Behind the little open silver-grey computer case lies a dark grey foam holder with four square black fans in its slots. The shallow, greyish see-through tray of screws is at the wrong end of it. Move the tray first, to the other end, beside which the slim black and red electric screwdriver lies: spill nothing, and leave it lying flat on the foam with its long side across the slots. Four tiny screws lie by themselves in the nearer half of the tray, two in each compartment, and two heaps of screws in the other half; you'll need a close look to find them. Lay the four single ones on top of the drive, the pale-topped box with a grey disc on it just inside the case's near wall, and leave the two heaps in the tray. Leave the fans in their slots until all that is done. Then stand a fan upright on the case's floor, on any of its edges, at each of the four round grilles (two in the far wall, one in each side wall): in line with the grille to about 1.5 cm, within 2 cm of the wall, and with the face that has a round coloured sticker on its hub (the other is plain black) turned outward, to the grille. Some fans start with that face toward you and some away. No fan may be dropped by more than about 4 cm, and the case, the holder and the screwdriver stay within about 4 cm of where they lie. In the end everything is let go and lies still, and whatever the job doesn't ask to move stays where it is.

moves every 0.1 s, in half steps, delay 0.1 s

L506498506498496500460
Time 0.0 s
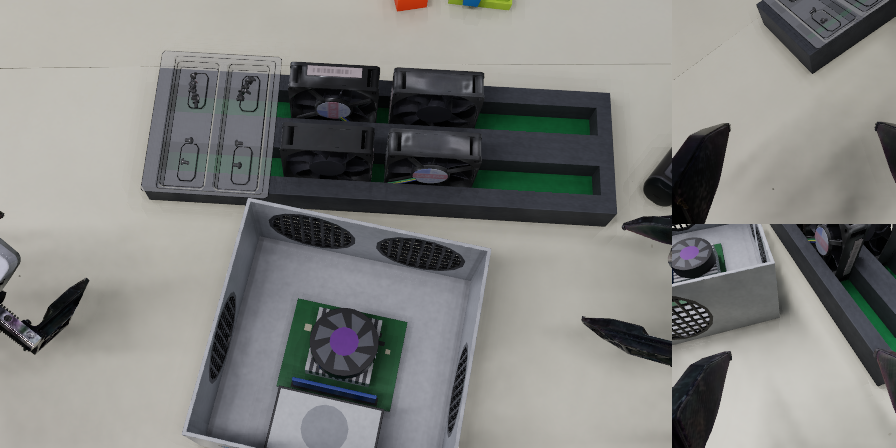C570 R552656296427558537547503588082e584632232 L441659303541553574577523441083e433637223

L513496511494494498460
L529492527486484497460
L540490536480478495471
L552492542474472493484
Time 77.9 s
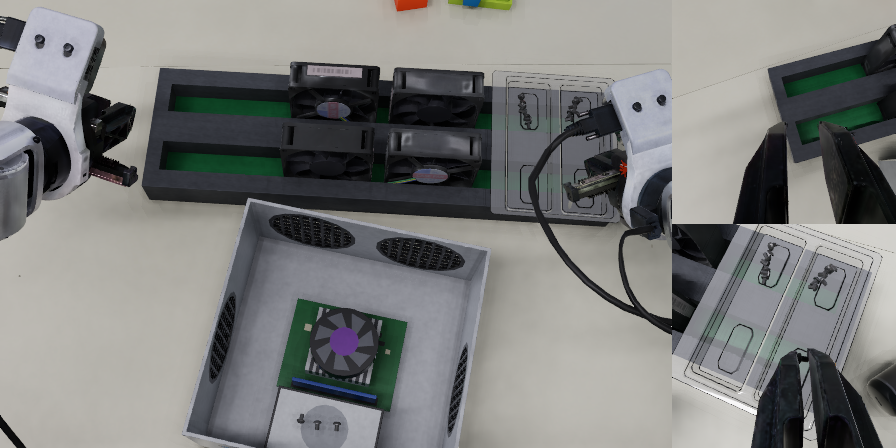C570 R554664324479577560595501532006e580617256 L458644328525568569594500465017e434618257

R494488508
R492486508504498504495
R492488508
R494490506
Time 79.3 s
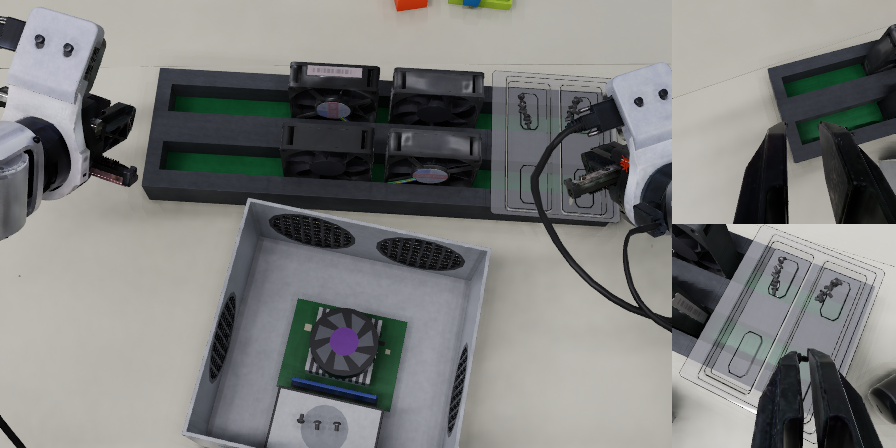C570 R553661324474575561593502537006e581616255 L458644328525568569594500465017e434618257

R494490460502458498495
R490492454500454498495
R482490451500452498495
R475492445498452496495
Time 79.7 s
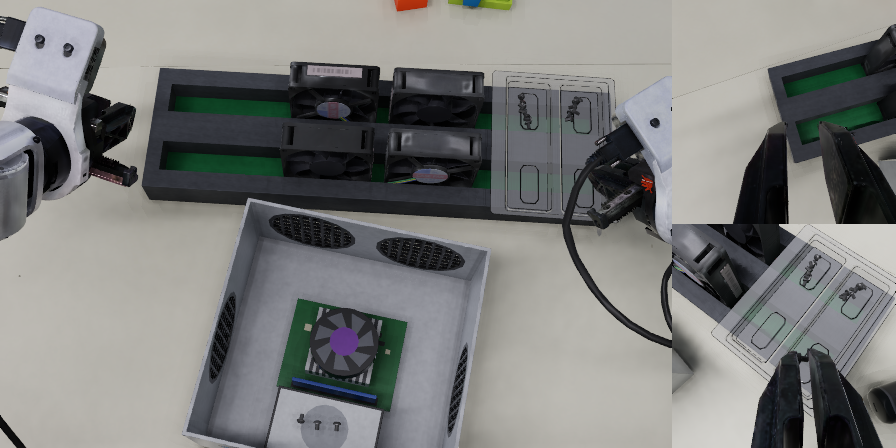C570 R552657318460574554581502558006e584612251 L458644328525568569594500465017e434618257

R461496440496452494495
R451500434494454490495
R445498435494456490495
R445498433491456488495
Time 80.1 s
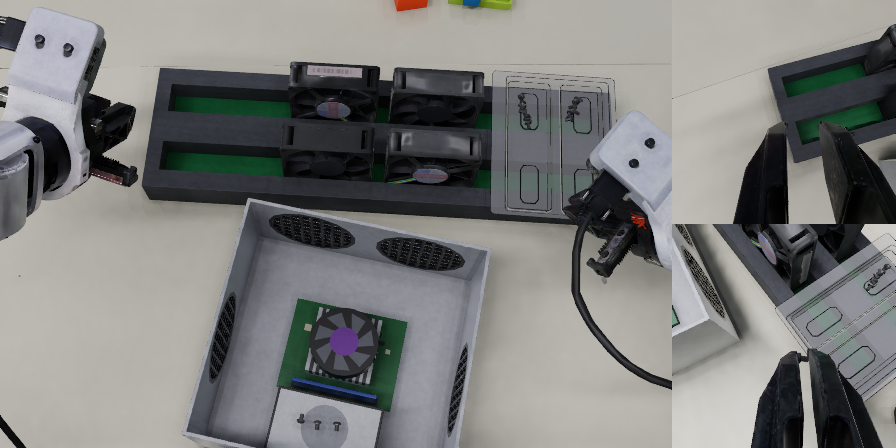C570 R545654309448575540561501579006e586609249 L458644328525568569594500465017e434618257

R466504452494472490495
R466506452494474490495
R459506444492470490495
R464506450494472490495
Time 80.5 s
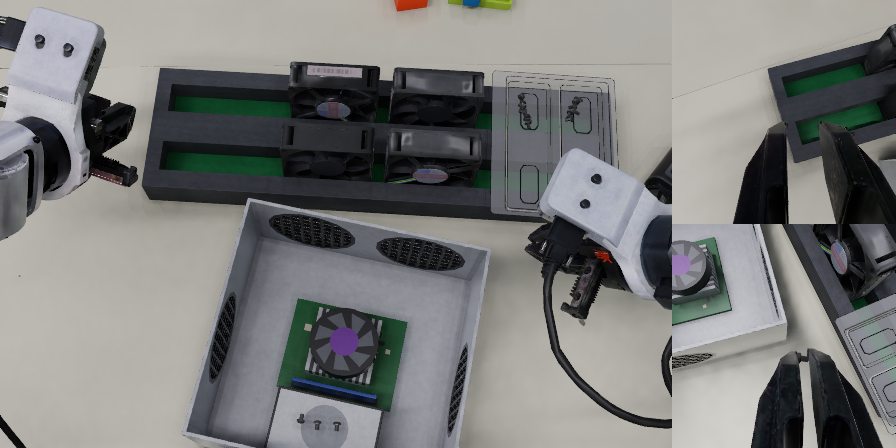C570 R536653300444579527544500590006e585607249 L458644328525568569594500465017e434618257

R459510448493476488495
R455512442493478488495
R447512434491476488495
R468512452492484490495
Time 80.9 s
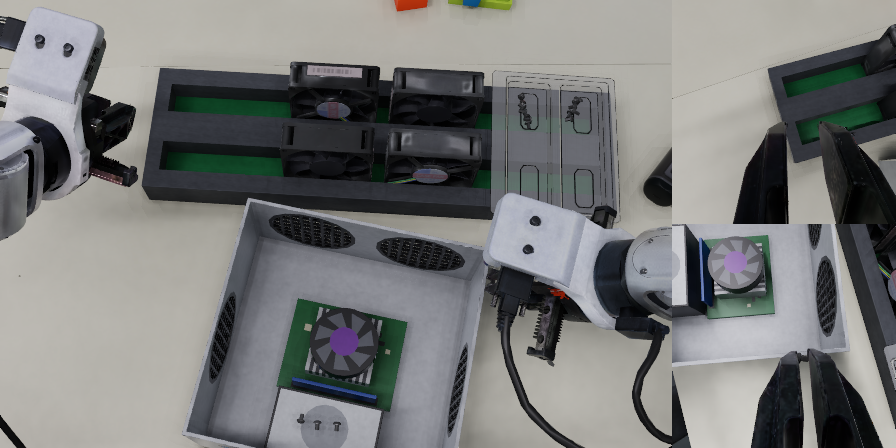C570 R527652292445582517528499596006e584607252 L458644328525568569594500465017e434618257

R470514451494486490495
R461516446493486488495
R449516432493482488495
R468514452494490490495e475520531
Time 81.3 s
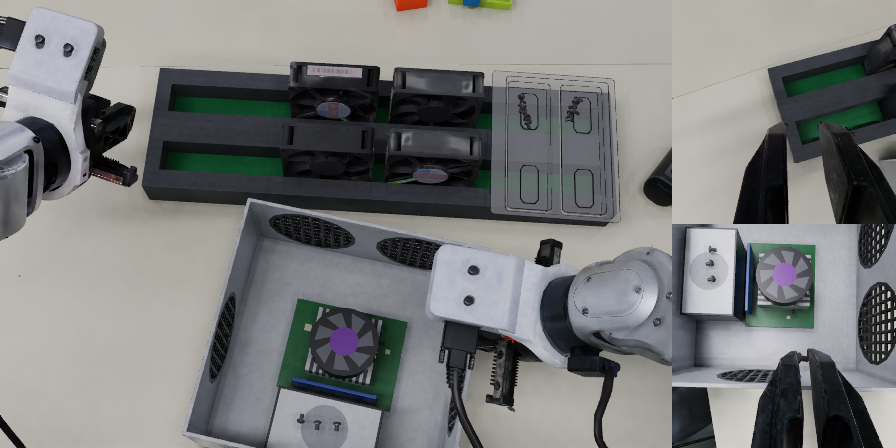C570 R519653283448585510517499599006e580608257 L458644328525568569594500465017e434618257

R470516453494490490495e470522534
R462518450495490488495
R453522438495484486495
R476518455495490488495
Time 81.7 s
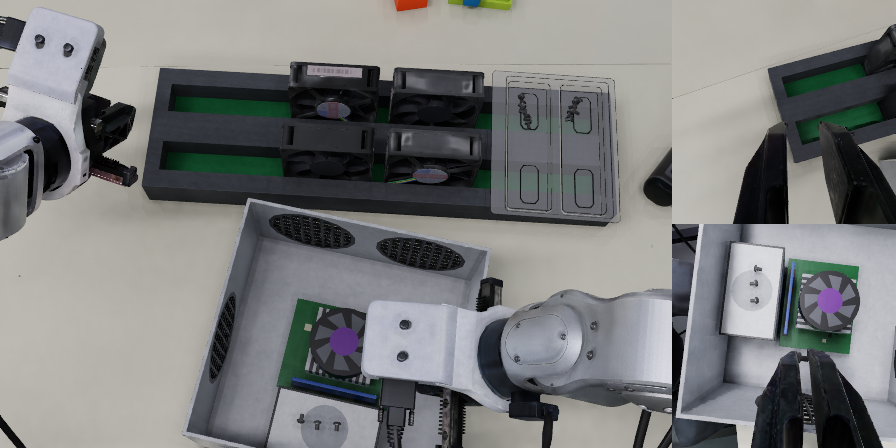C570 R510654275451587505508499600006e574611264 L458644328525568569594500465017e434618257

R486538467493494488495
R489550479495496488495
R483552477495494488495e469514518
R489546483496496490495e475506513
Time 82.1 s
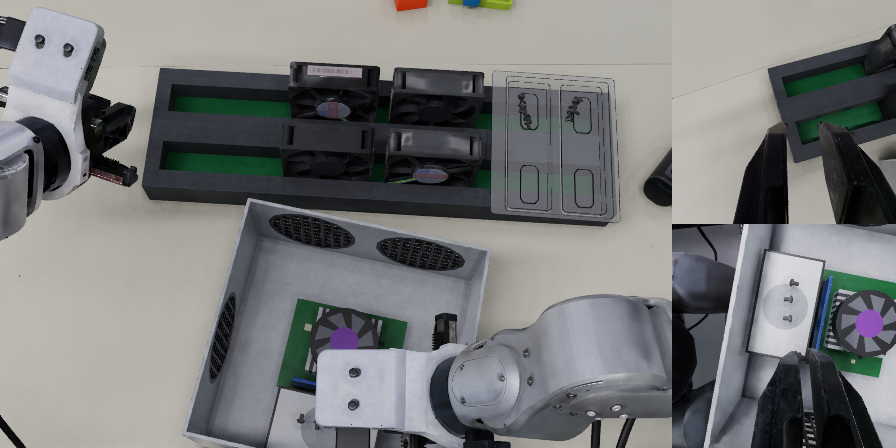C570 R505659270455589501502500600006e567614269 L458644328525568569594500465017e434618257

R493536486496496492495
R497534488496498494495
R500530494
R502528494498498496495
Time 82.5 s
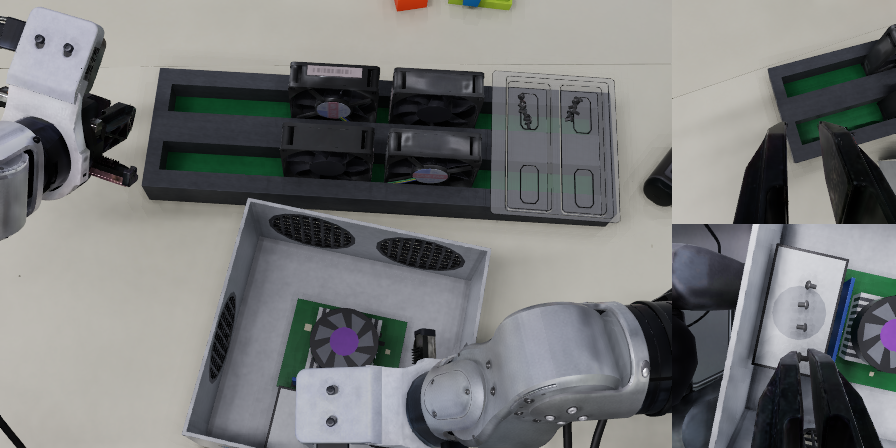C570 R504664268458591499500501600006e564615271 L458644328525568569594500465017e434618257

R502526494
R502526494
R500526492
R502524494
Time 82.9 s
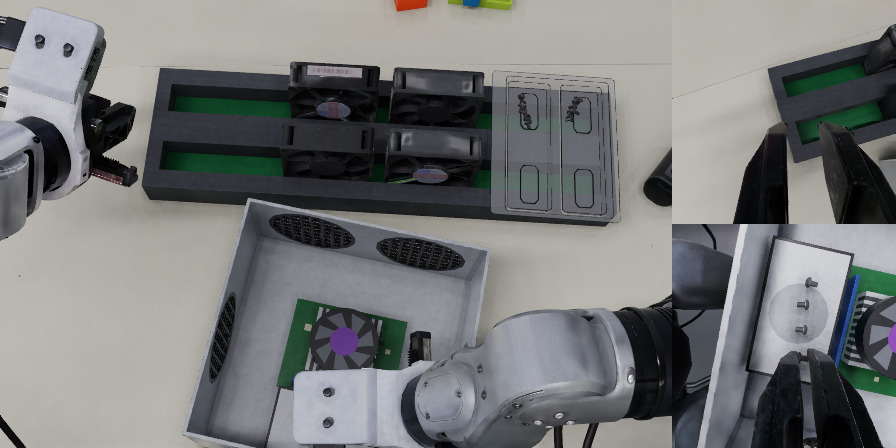C570 R503667268458591500500500600006e563617270 L458644328525568569594500465017e434618257

R502518494
R504512494
R504510492
R504508492
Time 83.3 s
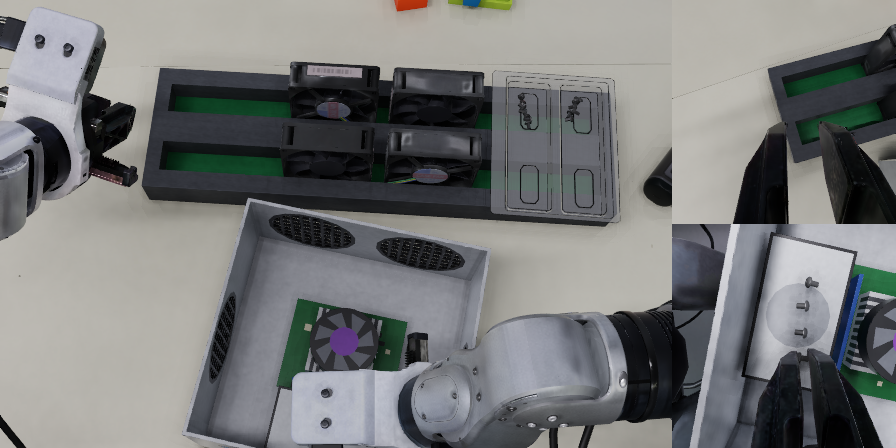C570 R503669268458591500500500600006e563618270 L458644328525568569594500465017e434618257

R504508492
R504508492
R504508492
R502504496
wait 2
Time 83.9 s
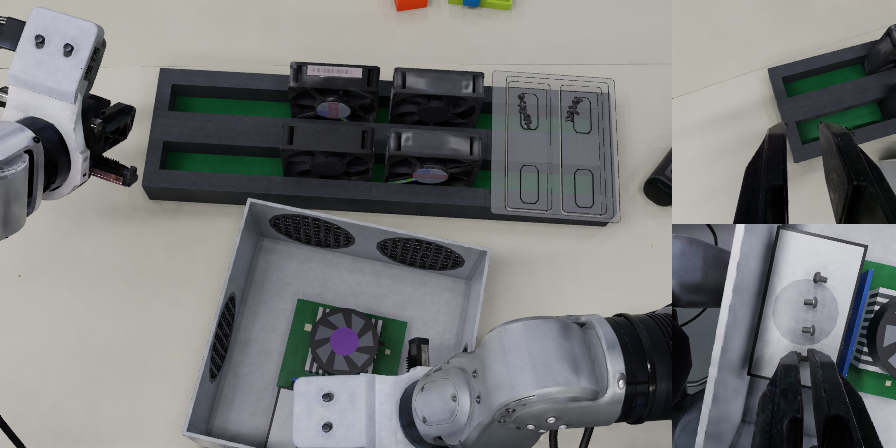C570 R503669267459591498500502600006e563618270 L458644328525568569594500465017e434618257

hold
R500500500500500498514
R500502498500500498511
R502502500500500498507
R504500502
R504500502
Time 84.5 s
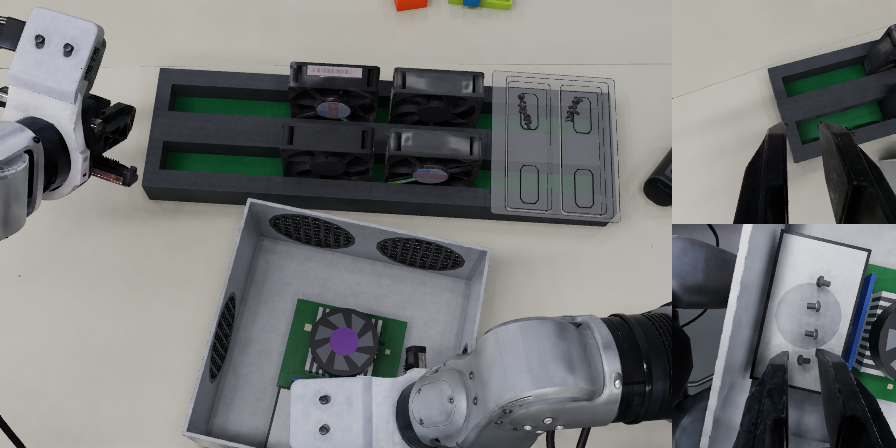C570 R503669267459591498499502600016e563618270 L458644328525568569594500465017e434618257

hold
R506492502
R506482502
R512446509
R515412515
R520420535502500500500
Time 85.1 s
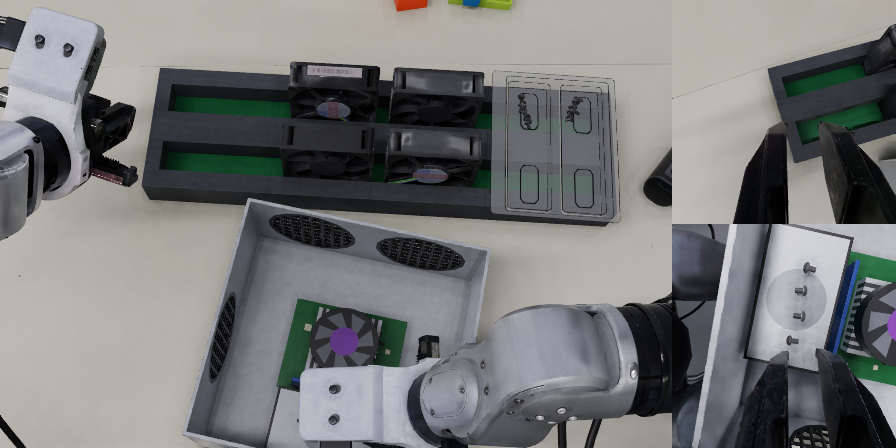C570 R506664269461592500500500600016e564614271 L458644328525568569594500465017e434618257

R516442547502500498500
R517458563504502496500
R511472554508504498500e506462496
R509480558508504498500e502466498
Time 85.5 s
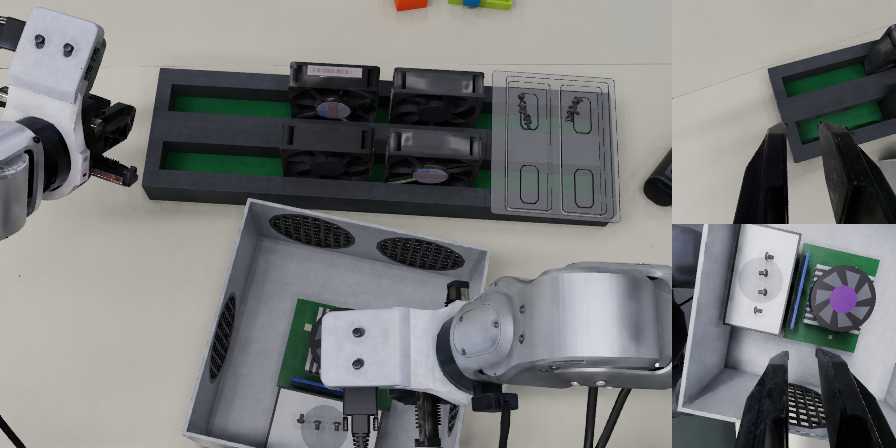C570 R510654277464593501500499600016e566605270 L458644328525568569594500465017e434618257

R511488566506504496500
R514486583510504494500
R511488564510504496500
R511490564508502496500
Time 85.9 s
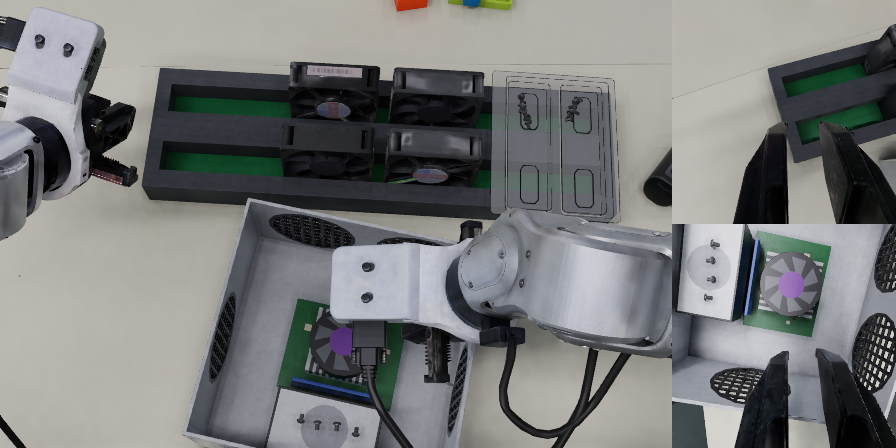C570 R513652288469595504503496600016e565600270 L458644328525568569594500465017e434618257

R511490572508502494500
R516488589512504491500
R511490564510502496500
R513492565510502496500
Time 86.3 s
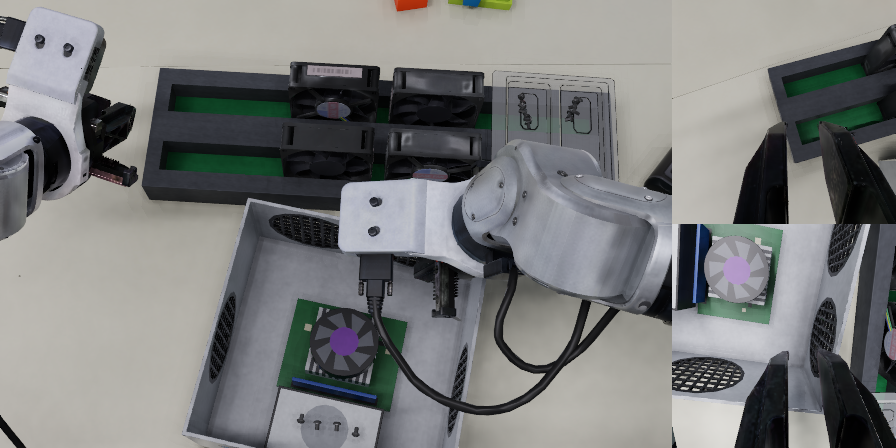C570 R516652299473596508505493600016e563598271 L458644328525568569594500465017e434618257

R514492573510500496500
R516492585512502493500
R513492567510502494500
R513492557508502496500
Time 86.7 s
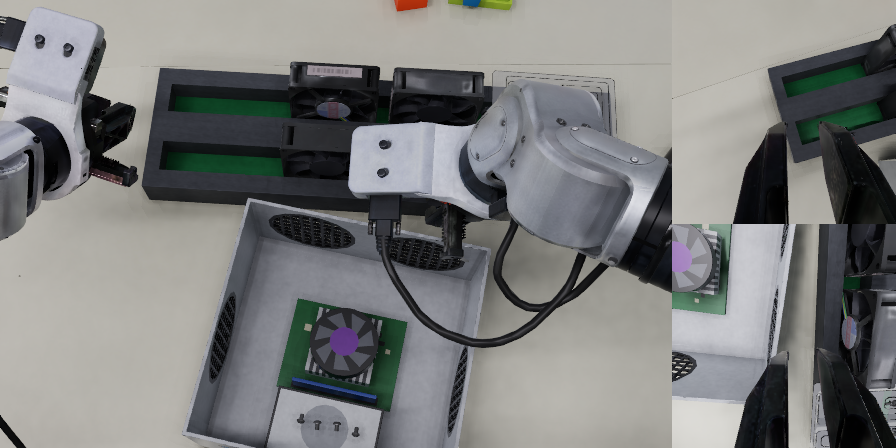C570 R518652310477597511506490599016e559597273 L458644328525568569594500465017e434618257

R511490552508500496500
R508490550508500498500
R508490544508500498500
R508490538508500498500
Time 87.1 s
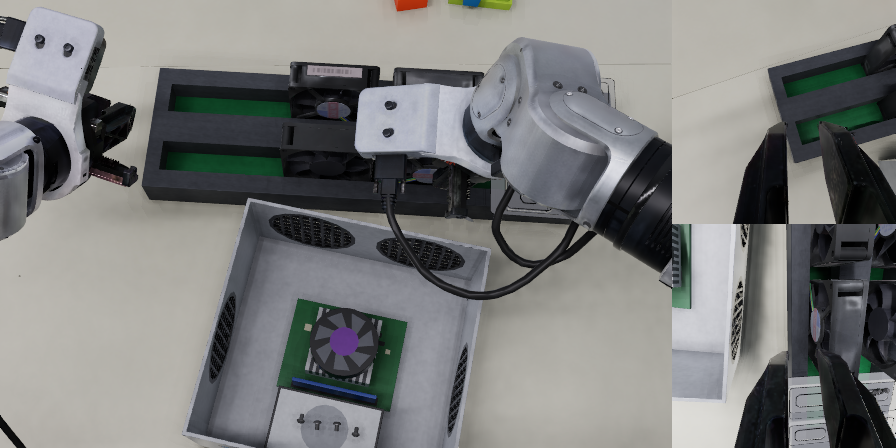C570 R520652317480597513507488599016e555598274 L458644328525568569594500465017e434618257

R505490530506498498500
R503492526506498498500
R503492524506498498500
R503492524506500498500
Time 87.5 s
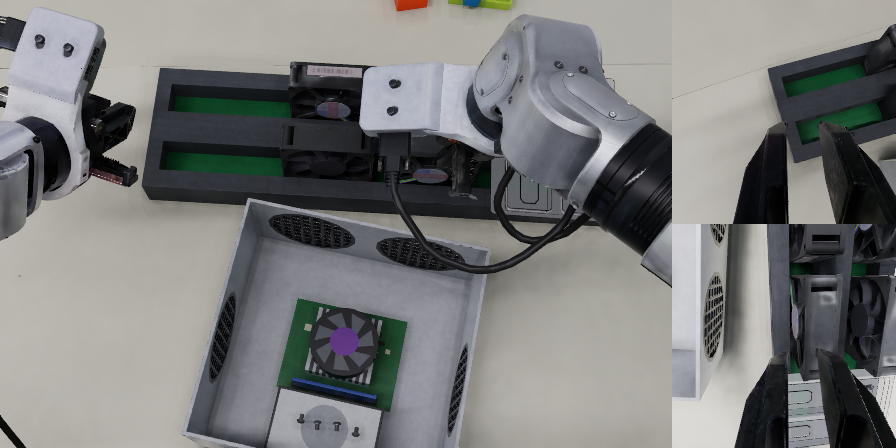C570 R521652321481597514507487599016e553599275 L458644328525568569594500465017e434618257

R505492524
R503492518
R503492512
R500494506
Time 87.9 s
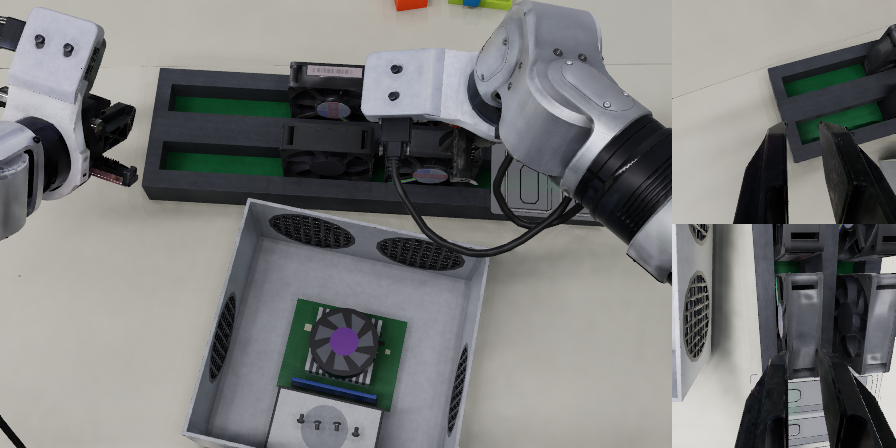C570 R522652324481597516508486599016e551599275 L458644328525568569594500465017e434618257

R500494506
R500494506
R500496504
R498496502
